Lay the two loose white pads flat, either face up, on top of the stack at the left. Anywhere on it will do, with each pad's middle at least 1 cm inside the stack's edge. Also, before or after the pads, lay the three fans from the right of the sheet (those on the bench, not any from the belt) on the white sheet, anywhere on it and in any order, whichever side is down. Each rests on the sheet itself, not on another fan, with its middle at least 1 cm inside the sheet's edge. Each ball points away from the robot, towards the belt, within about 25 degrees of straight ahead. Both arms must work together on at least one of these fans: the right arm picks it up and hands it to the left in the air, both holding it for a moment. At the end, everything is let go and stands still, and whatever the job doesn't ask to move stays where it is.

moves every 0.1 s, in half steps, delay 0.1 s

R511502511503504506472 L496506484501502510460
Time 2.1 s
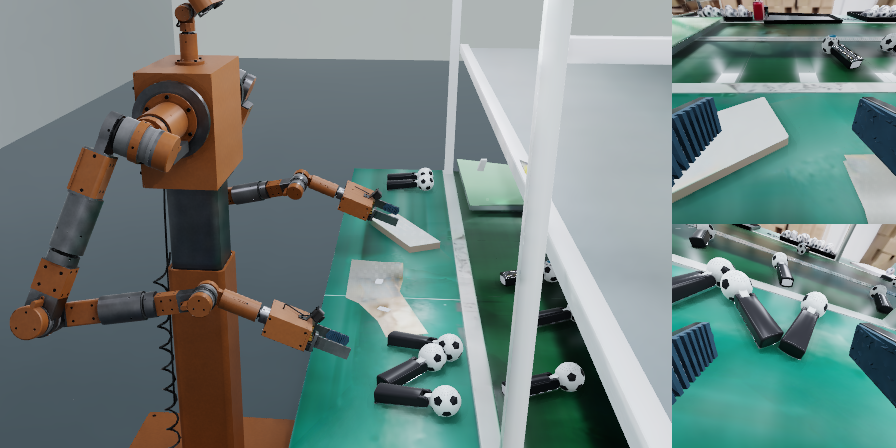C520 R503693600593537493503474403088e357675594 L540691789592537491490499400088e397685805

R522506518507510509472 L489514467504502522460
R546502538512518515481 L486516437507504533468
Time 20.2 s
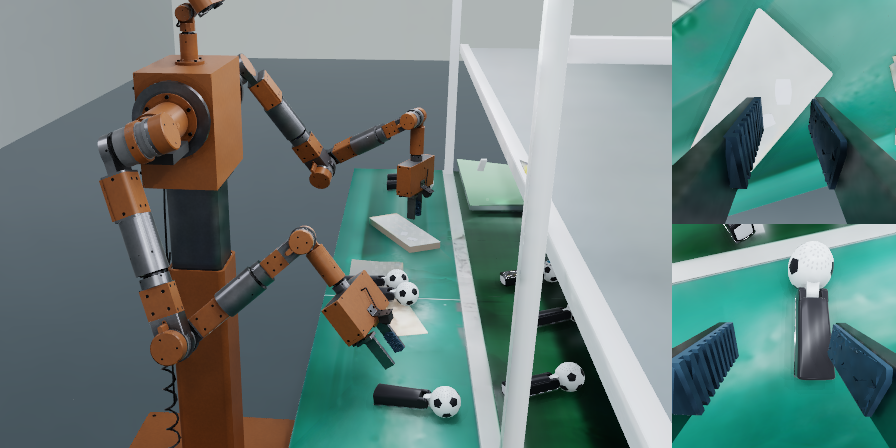C520 R526697590560576476464500407060e421685588 L554695801500600499448499414030e488659818

R497500474
R499500490
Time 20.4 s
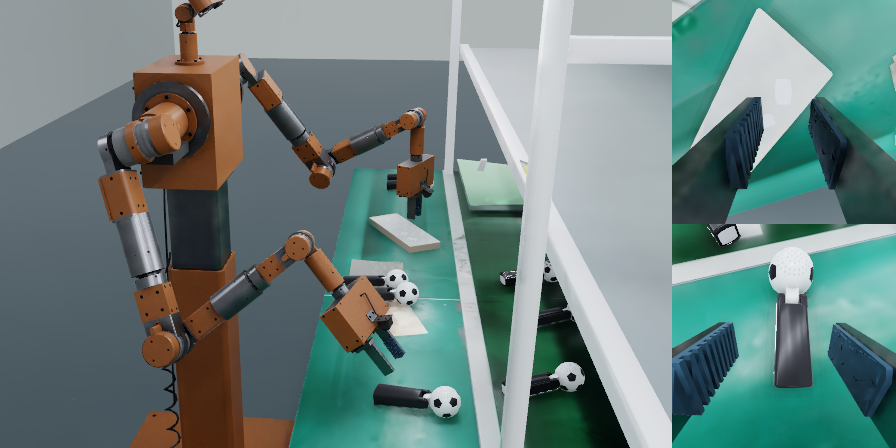C520 R526697588560576476464500407060e419684586 L554695801500600499448499414030e488659818

hold
hold
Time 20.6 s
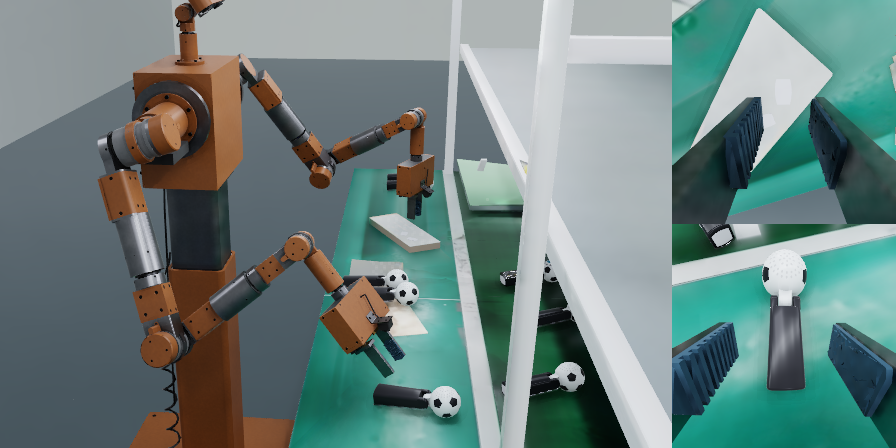C520 R526697588560576476464500407060e419684586 L554695801500600499448499414030e488659818

R500524498
R500546496500498500500
R496568496
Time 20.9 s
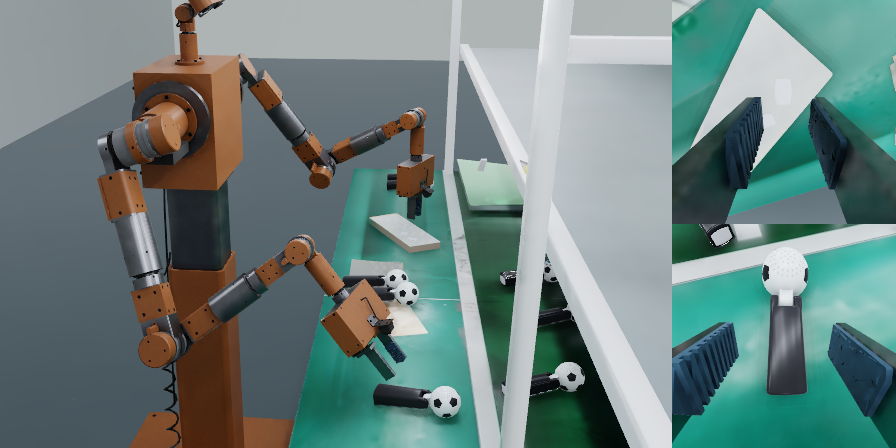C520 R527701587561576477464500407060e416685586 L554695801500600499448499414030e488659818

R496582496
R496568498
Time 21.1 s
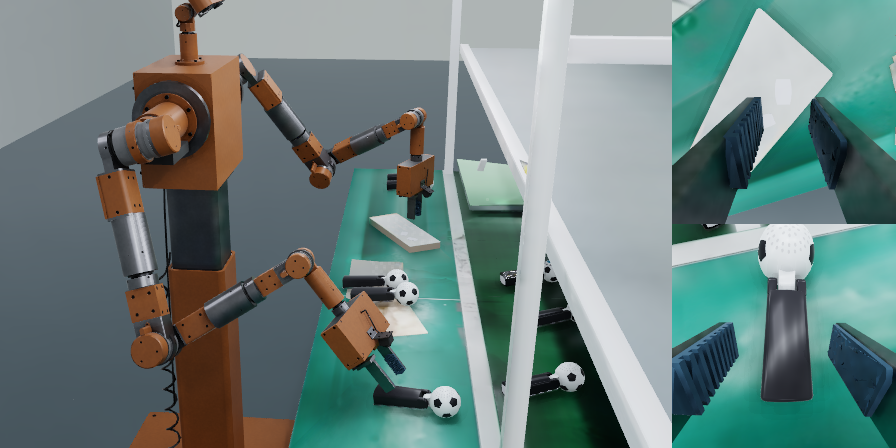C520 R527709587561576477465500406060e412685586 L554695801500600499448499414030e488659818

R496544500
R498518500
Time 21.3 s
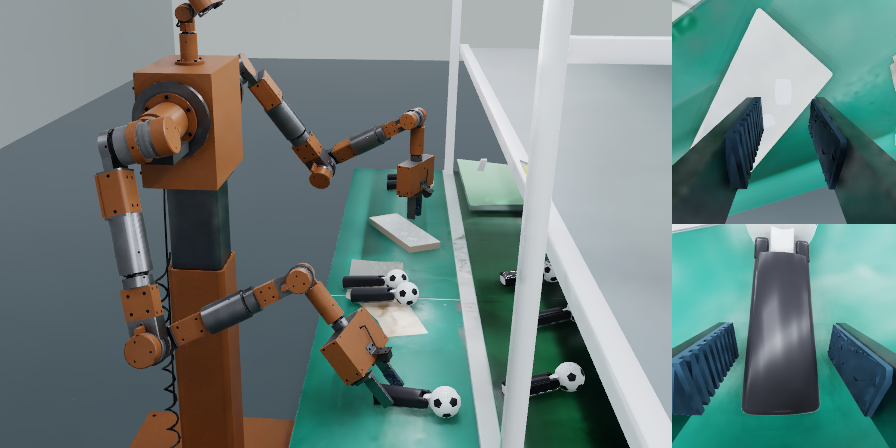C520 R526714587561576477465500406060e410686587 L554695801500600499448499414030e488659818

R498506500
hold
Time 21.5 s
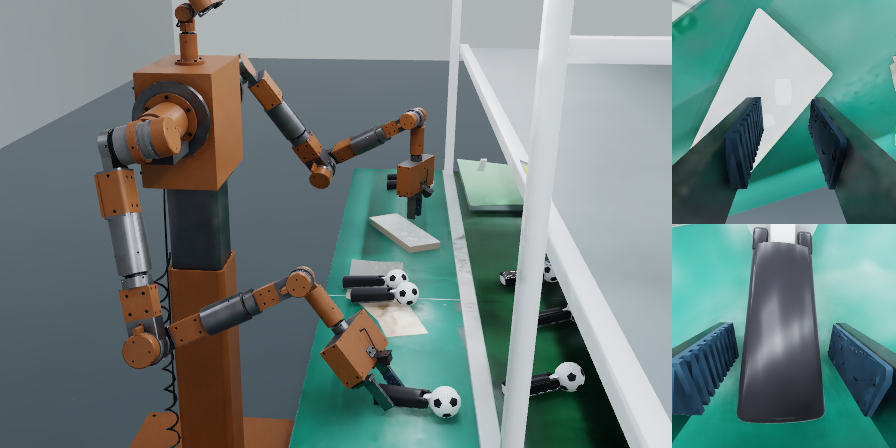C520 R526715587561576477465500406060e409686587 L554695801500600499448499414030e488659818

hold
R500500500500498500460 L500500500500500500532
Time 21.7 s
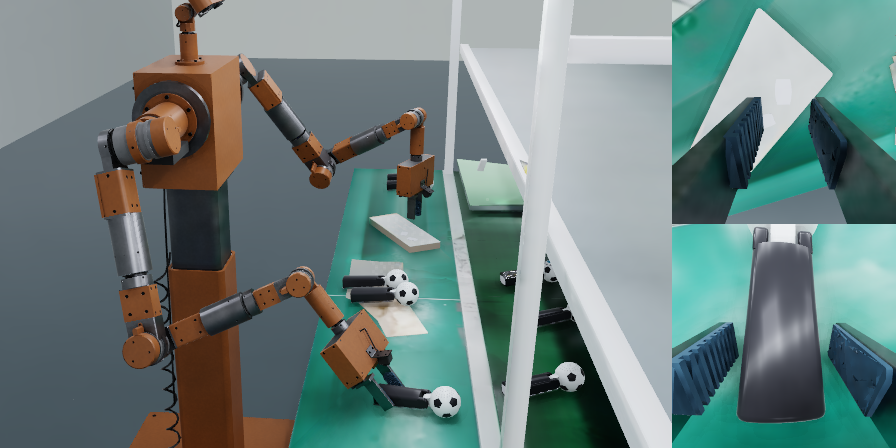C520 R526715587561576477465500406060e409686587 L554695801500600499448499414030e488659818

R500500500500498500460 L500500500500500500532
R500500500500500500460 L500500500500500500523
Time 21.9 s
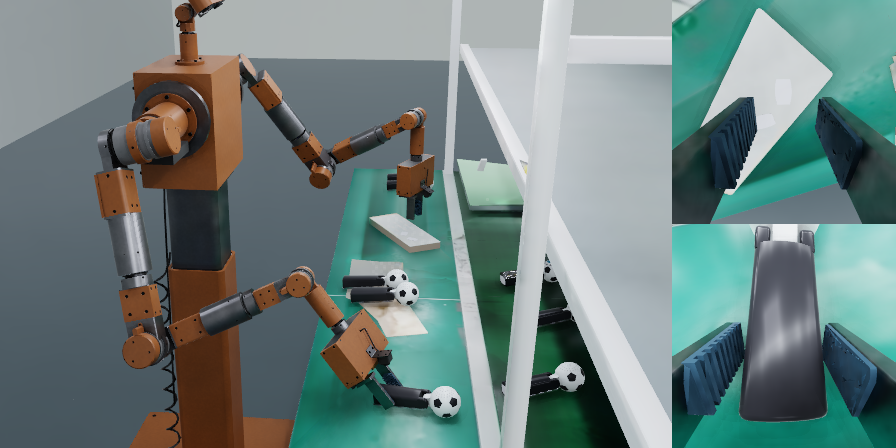C520 R526715587561576477465500406041e409686587 L554695801500600499448499414051e488659818

R500500500500500500460 L502500500500500500510
R500500500500500500460
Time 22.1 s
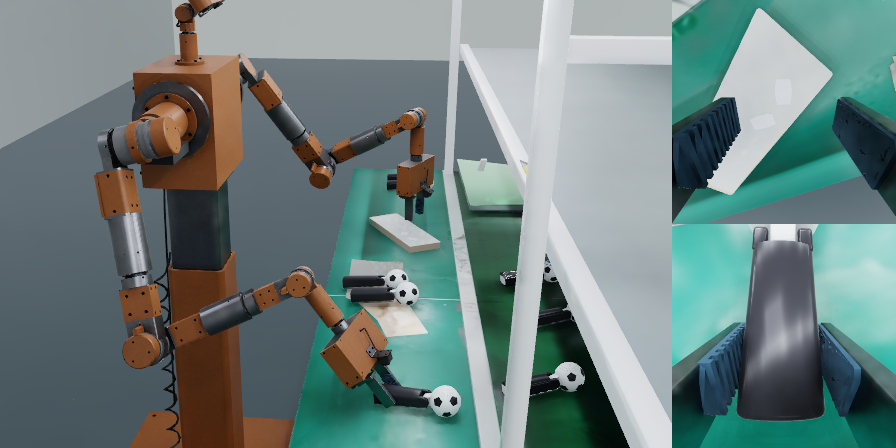C520 R526715587561576477465500406041e409686587 L554695801500600499448499414062e488659818

R500500500500500500460
hold
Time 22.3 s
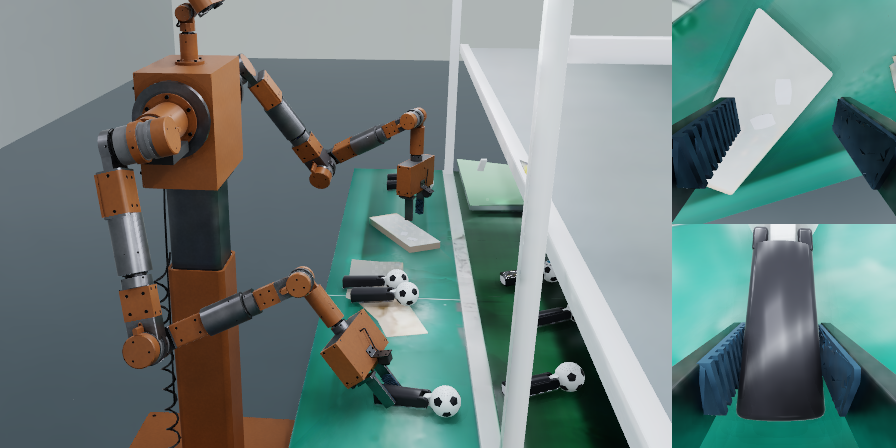C520 R526715587561576477465500406041e409686587 L554695801500600499448499414062e488659818

R500478502 L494496480500496500500
R500454504 L488494461500492500500
R498438540500496498490 L481490428500486500500
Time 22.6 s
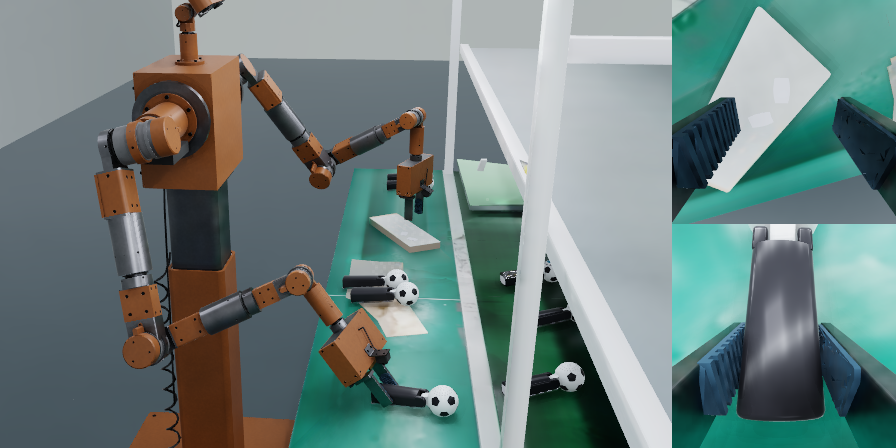C520 R525712588559577477465499406041e411686587 L553694797500600499452499412062e488660815

R495432575500494498490 L475484406500482500500
R491452609502484500490 L471482386498480500500
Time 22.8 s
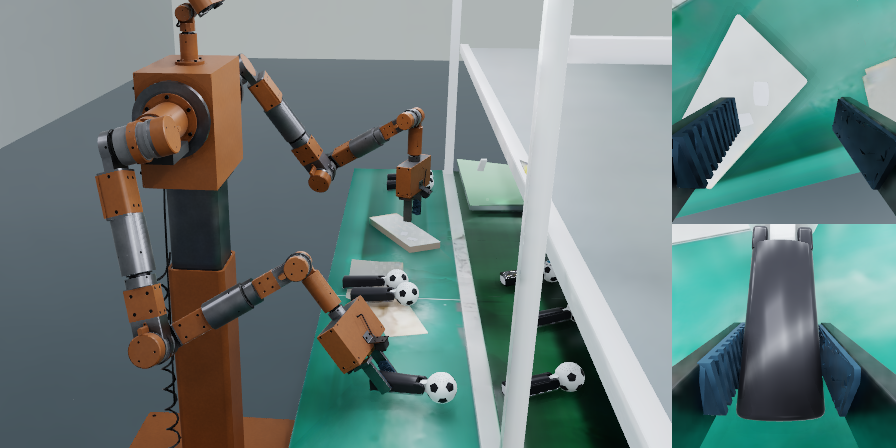C520 R524705595560577478467499406041e414686589 L550693788499600500458500409062e489662808

R490470628502476498490 L468482383498478500500
R487482634500476498490 L468482381500478498500
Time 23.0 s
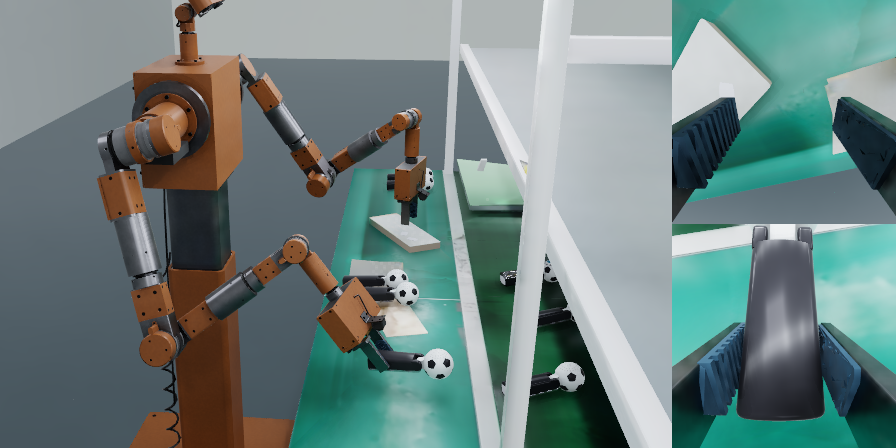C520 R523702608562577484475500403041e416687594 L546691776499600500467499406062e489663799

R487486634500478500490 L468482381500478498500
R487486634500480500490 L468482381498478500500
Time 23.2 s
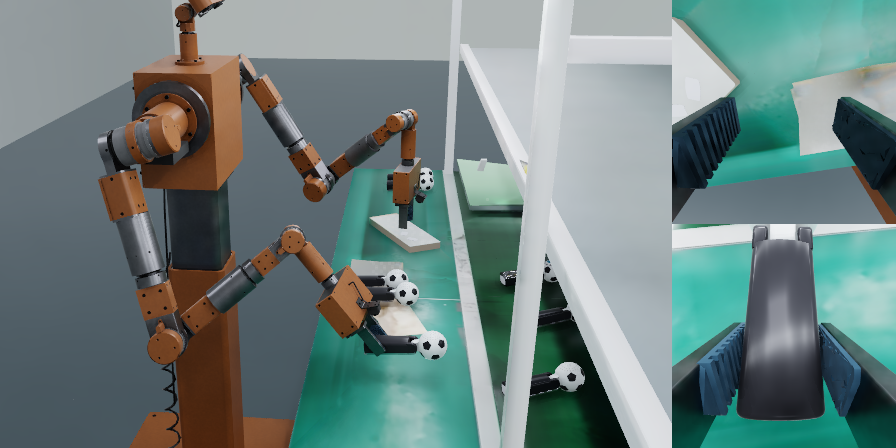C520 R521701621563577489483500402041e417688600 L543689764500600500475500403062e488664788

R487486634500480500490e510506579 L468482383498478500500
R487486634502480500490e506504582 L466482383498478500500
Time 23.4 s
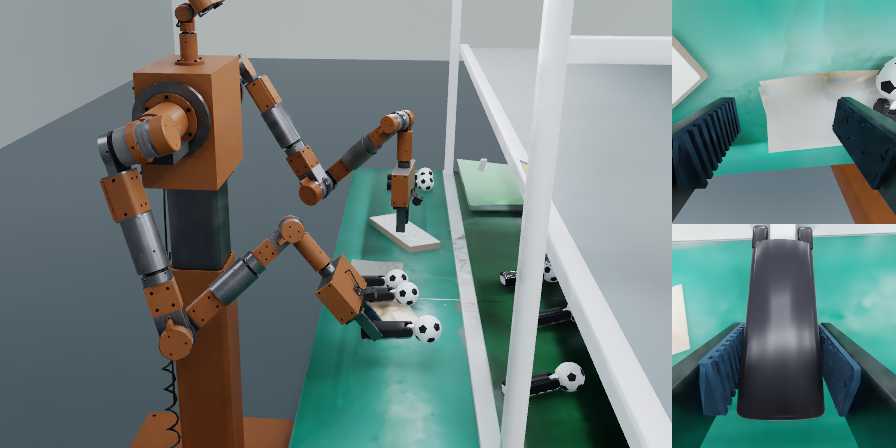C520 R520699635564577493490499401041e418688608 L540687752500600500484500401062e487664778

R485486636502480500490 L466482381500478500500
R485486634500480500490 L466482381500478500500
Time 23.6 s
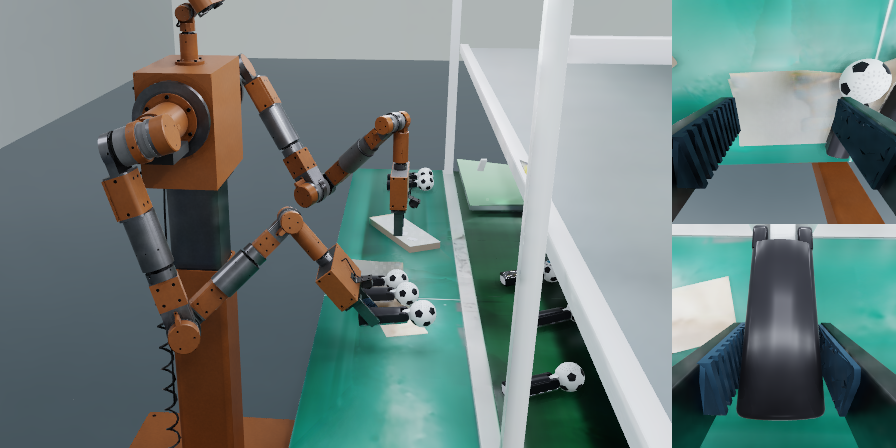C520 R518698649564577498497500400041e419688616 L536685740500600500493500400062e485662767

R485484634500480500490 L466480381498480500500
R485484634502480500490 L466480383498478500500
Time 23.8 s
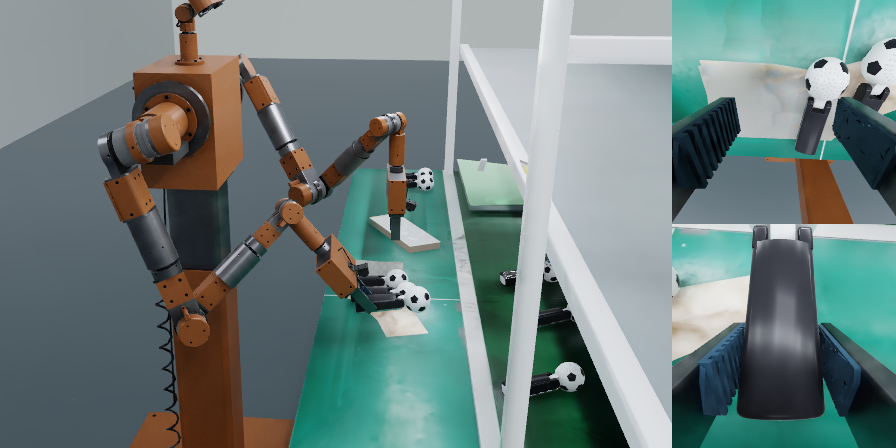C520 R516697663564577502504499400041e421688623 L533683728500600500501500400062e482660757

R485484634502480498490 L466480383500478500500
R486486626500482498490e503486576 L467482391500480500500
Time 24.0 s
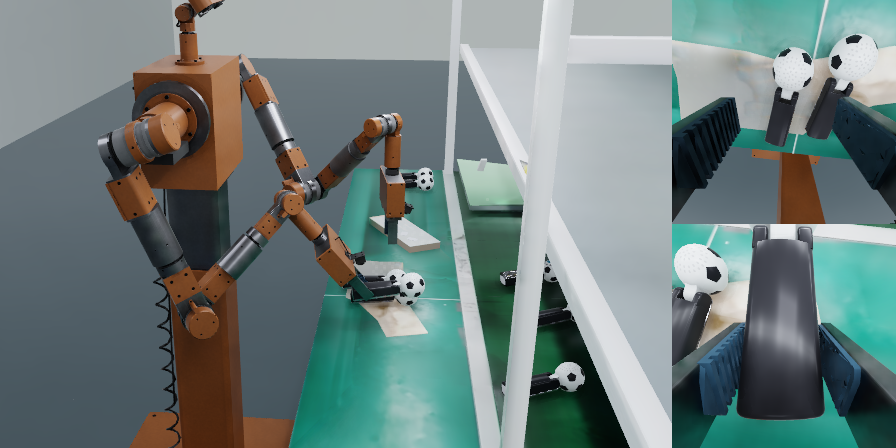C520 R515695676564577507511500401041e422687630 L529681716500600500510500401062e480657748

R486486622500482500490e503482576 L470482398500482500500
R489488590502486500490 L479488428500486500500e499476470
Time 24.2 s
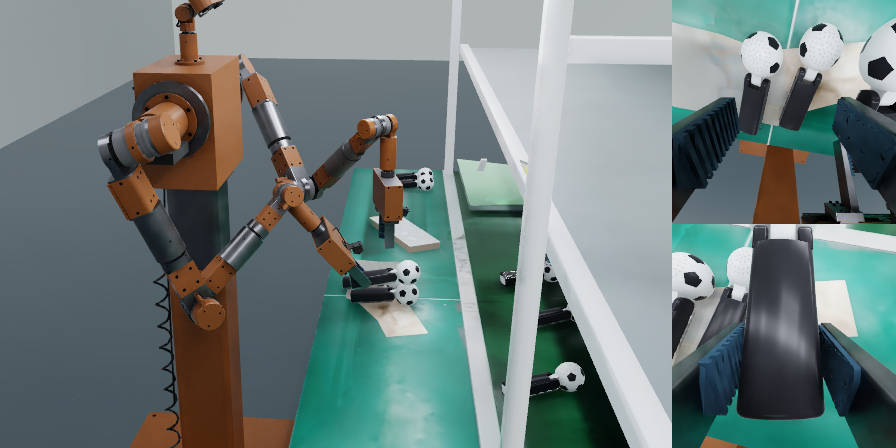C520 R513694689563577511517500402041e422685637 L526680705500600500518500402062e477654742

R494492561502490500490 L485490451500492500500e511484493
R499496526 L496496482
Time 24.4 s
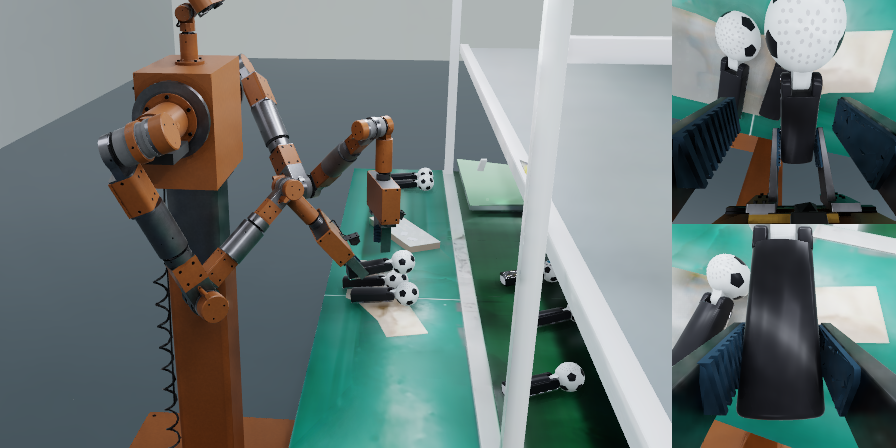C520 R513693695563577513521500402041e423684640 L524679700500600500521500402062e477653739

R499496508 L499498494
hold
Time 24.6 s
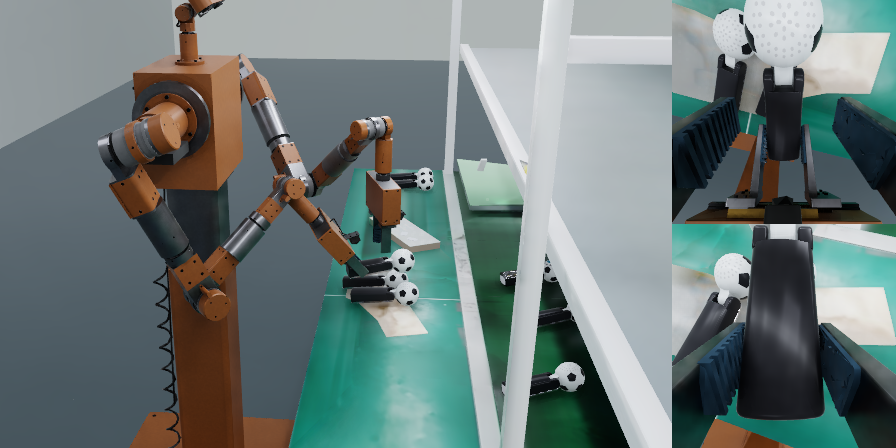C520 R513693696563577514522500402041e423684641 L524679699500600500521500402062e478652739

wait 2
L500518500
L500538502
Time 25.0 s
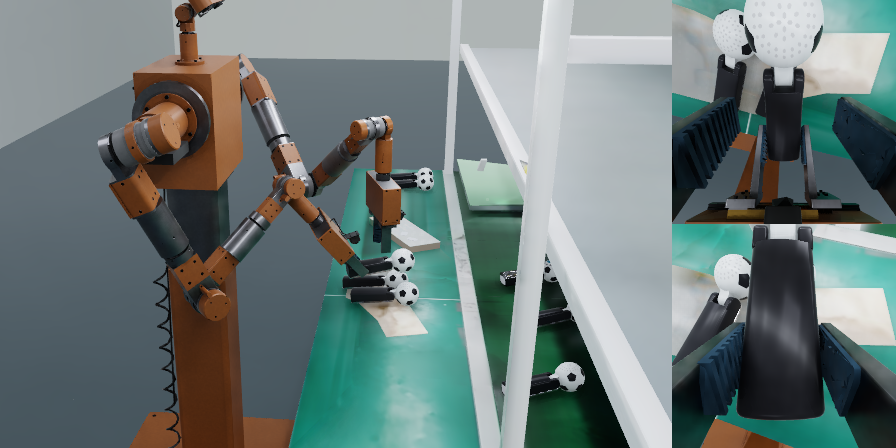C520 R513693696563577514522500402041e423684641 L524679698500600499521499402062e478653740

L498556504
L498568504e500532540
